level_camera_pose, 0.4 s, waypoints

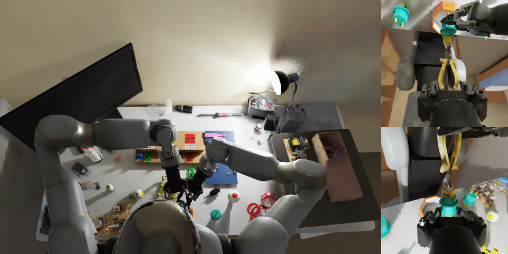R -17 1214 234, -52 59 -62, -84 -25 47, 34. L -11 1064 180, 21 54 -81, 97 -5 22, 55. Camera 1305, 2 90 44, 100 -2 0
R496803308448559438416475547034 L497766295521554419597495522055

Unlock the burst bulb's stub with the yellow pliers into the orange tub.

R496804309448559438416475547000 L497768296521555419597495522013
